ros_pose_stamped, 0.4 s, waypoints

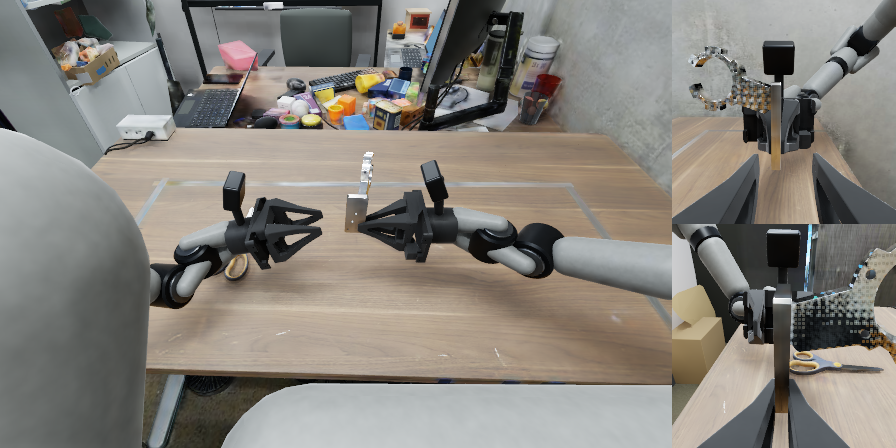R 422 18 163, 0 100 0, 100 0 0, 8. L 415 96 174, 0 -97 25, -100 1 1, 33. Base. Camera 62 60 535, 70 0 -72, 1 -100 0
right_pose: {position: {x: 0.4224, y: 0.0175, z: 0.1628}, orientation: {x: -0.501, y: -0.502, z: -0.501, w: 0.497}}
right_gripper: {position: 0.0076}
left_pose: {position: {x: 0.4150, y: 0.0955, z: 0.1741}, orientation: {x: 0.435, y: -0.431, z: 0.555, w: 0.563}}
left_gripper: {position: 0.0328}
base: {forward: 0.0000, left: 0.0000, turn_left: 0.000}

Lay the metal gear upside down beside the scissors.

right_gripper: {position: 0.0000}
left_pose: {position: {x: 0.4250, y: 0.0764, z: 0.1811}, orientation: {x: 0.436, y: -0.435, z: 0.550, w: 0.565}}
left_gripper: {position: 0.0331}
base: {forward: -0.0001, left: 0.0000, turn_left: 0.001}
